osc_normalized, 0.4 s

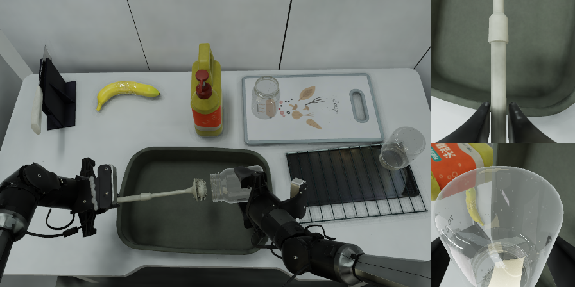R 267 -11 137, 71 48 -52, -55 -7 -83, 76. L 233 265 133, 20 -35 -92, -98 -15 -16, 15. Camera -5 0 869, 46 6 -89, 3 -100 -5

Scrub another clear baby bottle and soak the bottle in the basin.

[0.000, 0.000, -0.005, -0.005, 0.003, -0.002, -0.09, 0.012, -0.031, 0.011, 0.014, 0.009, 0.001, 1.00]
